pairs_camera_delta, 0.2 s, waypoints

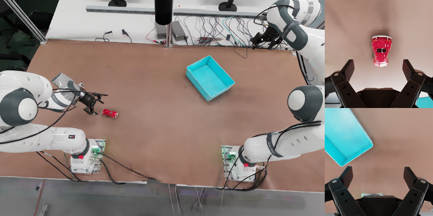R 584 -349 934, 2 43 90, 100 2 -3, 88. L -445 5 1137, 41 49 77, 28 -87 41, 88. Camera 1127, 1 -40 -92

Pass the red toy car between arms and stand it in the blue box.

L: position x=+4 y=-3 z=+2 rotation rx=+1.1 ry=+0.6 rz=-0.2
